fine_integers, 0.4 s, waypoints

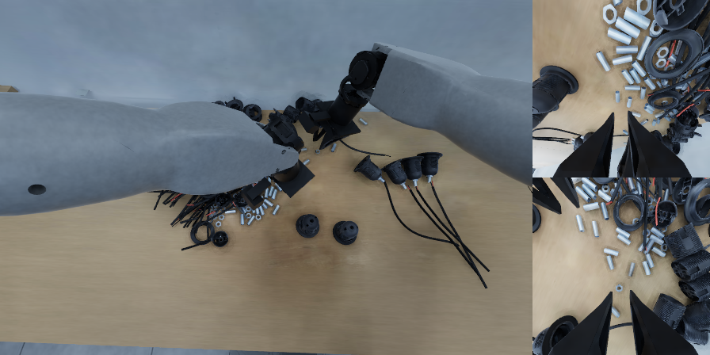R 601 13 45, -17 29 -94, 86 50 0, 26. L 484 86 54, 16 -19 -97, 73 68 -1, 20. Base. Head 0 62. Camera 247 121 573, 42 4 -91, 8 -100 -1
60128,1323,4514,-14109,-24550,-2437,2554,48388,8635,5356,11589,26700,-1643,2023,0,0,0,0,10887

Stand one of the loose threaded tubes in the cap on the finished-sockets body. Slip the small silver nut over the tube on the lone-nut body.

60045,1518,4292,-14099,-24551,-2428,2616,47989,8490,4343,11662,26536,-1751,2048,0,0,-3,0,10902
